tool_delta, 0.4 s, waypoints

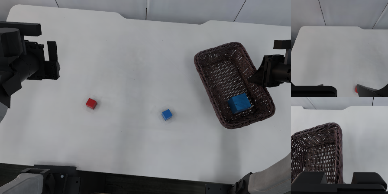R 391 752 345, -42 74 53, 91 33 26, 12. L -286 625 324, 3 70 72, 100 1 -5, 74. Camera 877, 2 94 35, 100 -2 0

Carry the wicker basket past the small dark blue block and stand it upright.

R465519501508500504488 L500500500500500500500
